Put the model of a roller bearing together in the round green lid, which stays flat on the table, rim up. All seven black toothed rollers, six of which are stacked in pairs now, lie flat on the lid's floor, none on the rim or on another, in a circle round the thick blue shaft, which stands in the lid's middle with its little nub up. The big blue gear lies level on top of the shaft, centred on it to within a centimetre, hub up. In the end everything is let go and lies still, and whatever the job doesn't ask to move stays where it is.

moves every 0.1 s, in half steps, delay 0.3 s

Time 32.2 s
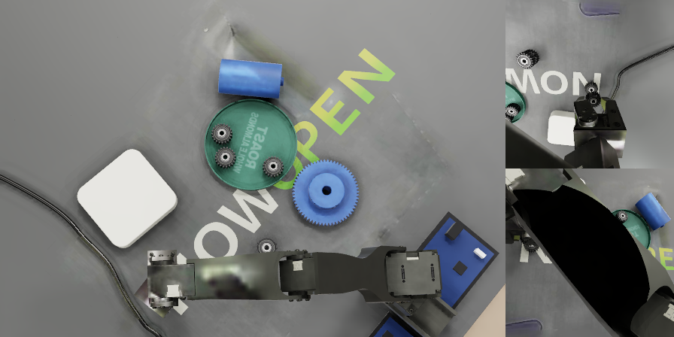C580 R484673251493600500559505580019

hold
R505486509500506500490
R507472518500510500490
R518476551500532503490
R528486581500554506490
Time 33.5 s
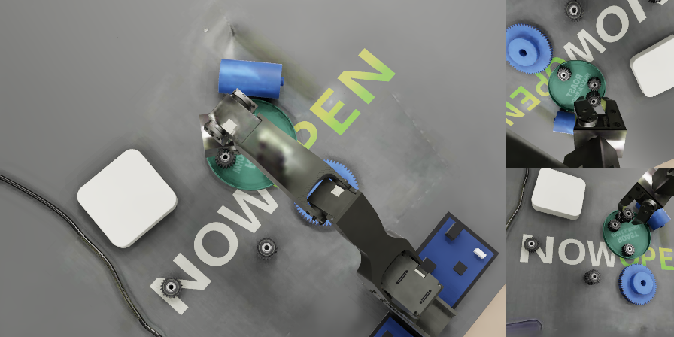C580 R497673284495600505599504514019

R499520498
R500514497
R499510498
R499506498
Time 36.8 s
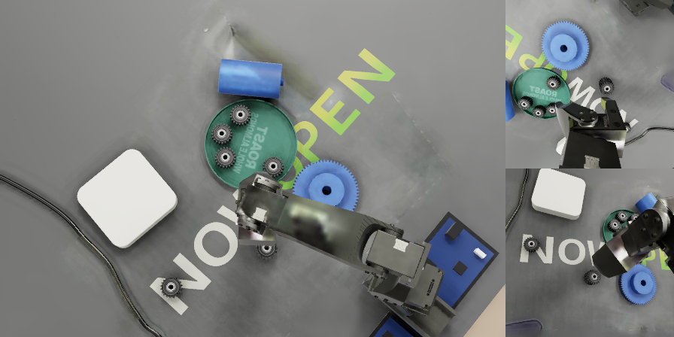C580 R503671265502600499503501600044

R506548489499492496490
R507538496499498493490
R507520499499500493490
R498506504500504500490
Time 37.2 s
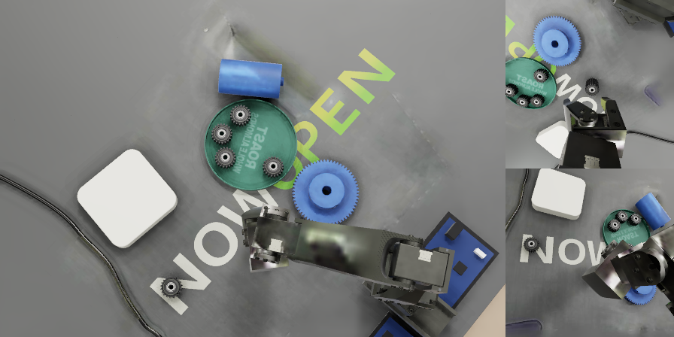C580 R504673260497600501486499599035

R498502510501510502490
R498498507501506502490
R501496502500504500490
R501484502500502500490
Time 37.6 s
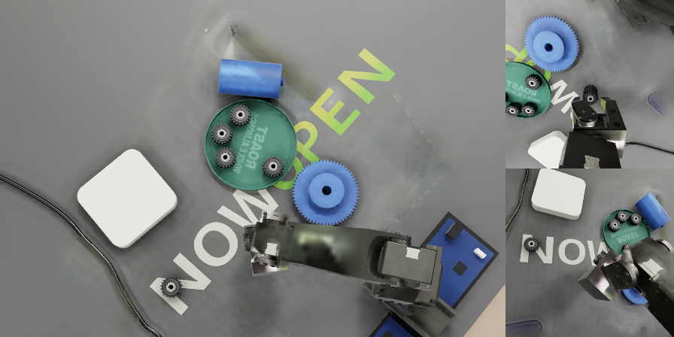C580 R505676259499600500486500599023

R501470502499500498495
R496478501501502504495
R496492501501502504495
R498498501501502502505
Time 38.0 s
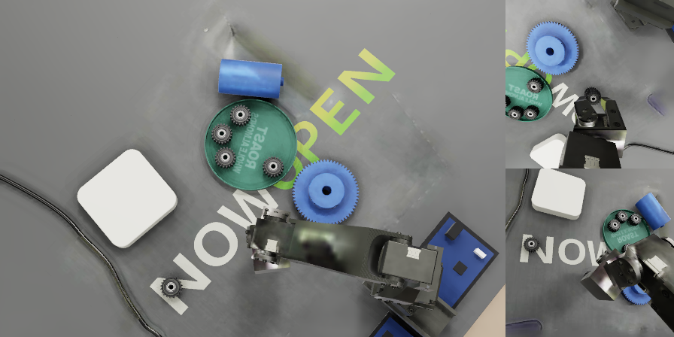C580 R505675260502600499488501599019

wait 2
R498500513499512498490
R495502525499522496490
R486504554499540498490
R480506578500556500490
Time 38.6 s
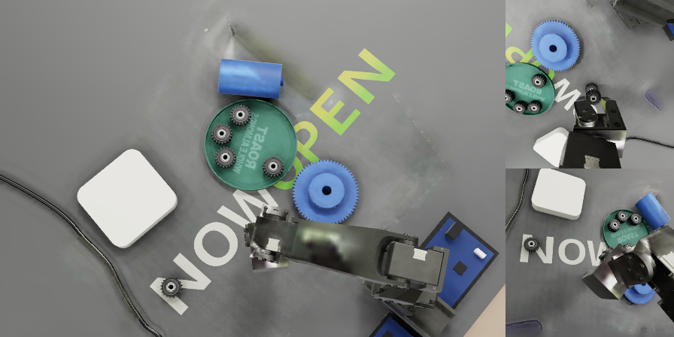C580 R505673260500600500489500599019

R480508568501544502490
R483514554501528502490
R492520528500514500490
R498520507
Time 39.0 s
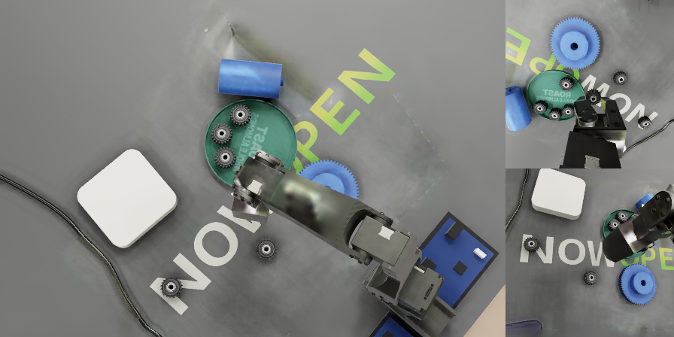C580 R502674272500600500519500598019

R503520500
R504516499
R502512499
R502510499
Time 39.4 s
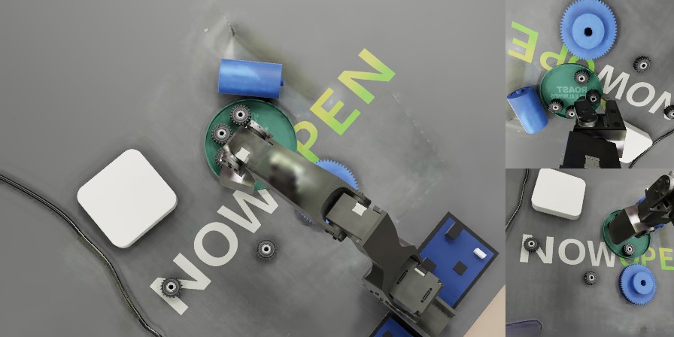C580 R500677278499600501528500596019

R503506500
R503504500
R502504499
R502504499
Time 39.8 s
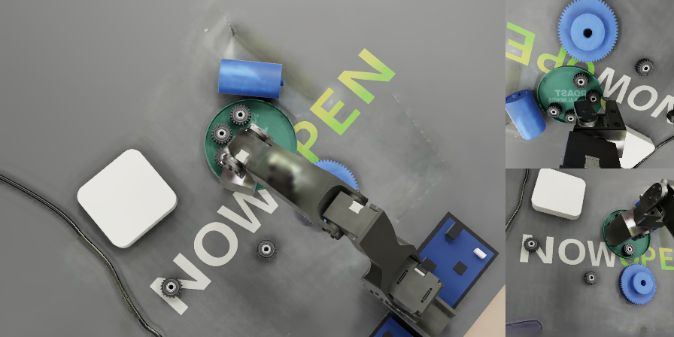C580 R500679277499600501528500596019

R502504499
hold
hold
R497494497500498500523
R493488495503494503523
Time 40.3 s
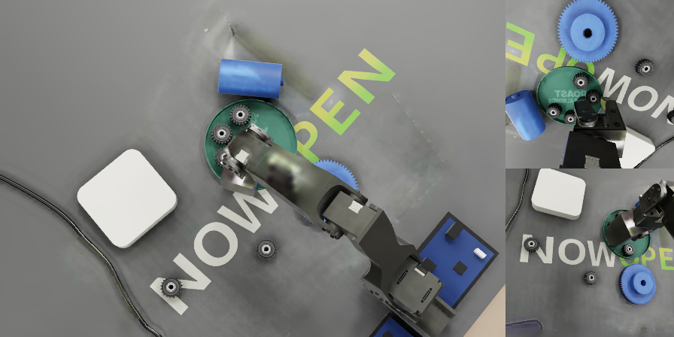C580 R500679277499600500528500596019

R495480494503490503519
R498476494501488502509
R498482486503460503500
R503492473501434502500
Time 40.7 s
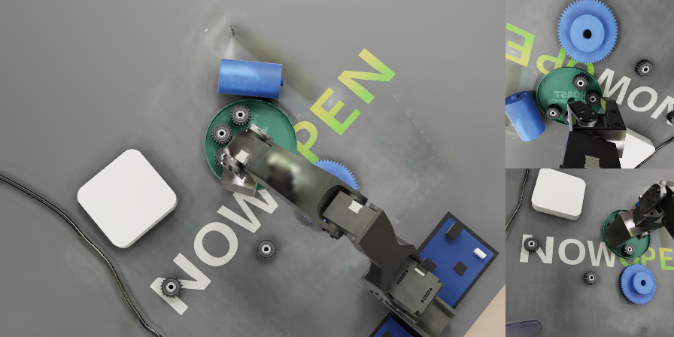C580 R500679277501600499528500596034

R509498468502422499500
R508498467502412499500
R509500465502412499500
R508502467501412502500
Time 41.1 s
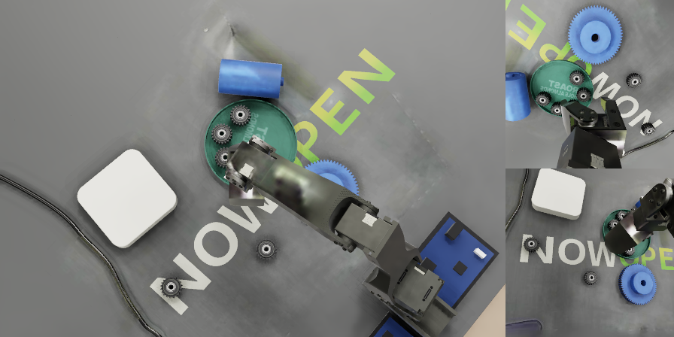C580 R501676273500600500492500600040

R508502467502414499500
R509502468502416499500
R507502475501434502500
R504502480501454502500
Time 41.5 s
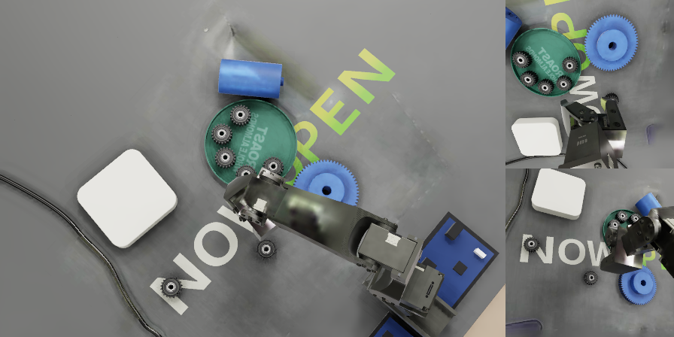C580 R502676266500600500431500572040

R501500489501470502500
R500498494500484500500
R500498497501492502500
hold
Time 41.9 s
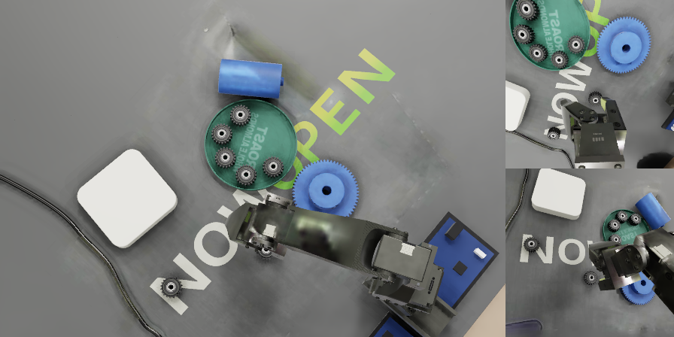C580 R504677262501600500407501536040

hold
hold
R499496498
hold
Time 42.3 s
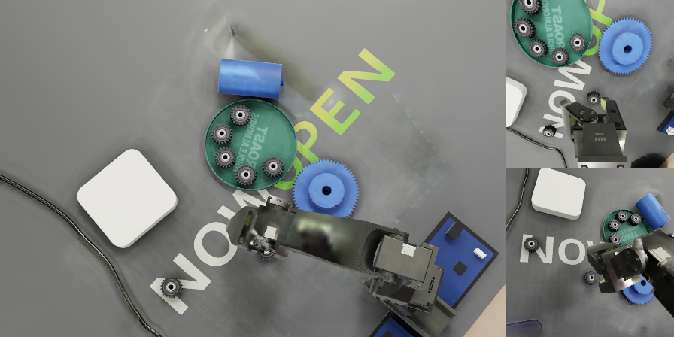C580 R504677261501600500405501532040

hold
hold
R502502490500492500495
R506506482500484500495
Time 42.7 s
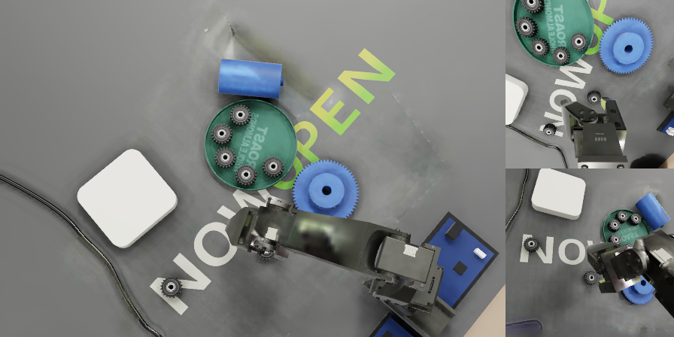C580 R504677261500600500405500531040

R505514490499490498495
R503520497499498496490
R502516499499502496490
R504512499499502496490
R498506501499500498490
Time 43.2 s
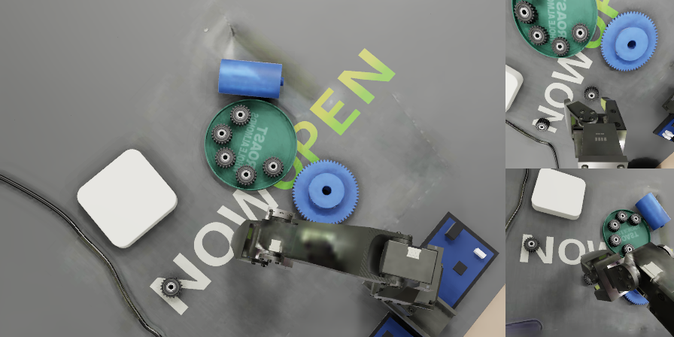C580 R504678259498600500403498523035

R496502501499500498490
R496498501501502502490
R496496501500502503490
R498484501500502500491
